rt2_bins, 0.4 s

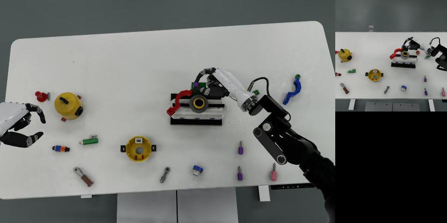R 501 -57 130, 3 98 -18, 100 -3 3, 13, tips -41 131 186, -46 166 204, -49 122 151, -69 128 142, -89 134 133. L 349 346 220, -1 -65 -76, 99 -12 9, 22, tips 37 100 198, 41 157 210, 44 111 155, 65 115 148, 87 119 142. Camera 158 27 959, 30 0 -95, 0 -100 0

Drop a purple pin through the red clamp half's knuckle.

0 129 128 127 128 128 127 255 128 128 128 128 128 128 128 128 128 128 128 128 128 128 128 128 128 128 128 128 128 193 128 128 128 128 128 128 128 128 128 128 128 128 128 128 128
